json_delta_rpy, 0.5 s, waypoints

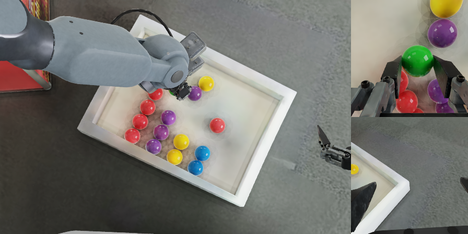R 310 -340 240, 79 21 -58, 27 -96 1, 101. L 406 1 72, 9 -8 -99, -72 -69 -1, 37. Camera 122 -8 1188, 19 1 -98, 4 -100 0

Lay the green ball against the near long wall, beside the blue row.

{"left": {"position": {"x": -51.2, "y": -29.3, "z": 35.8}, "rotation": {"roll": -0.4, "pitch": 0.1, "yaw": 5.7}, "grip": 0.32}}
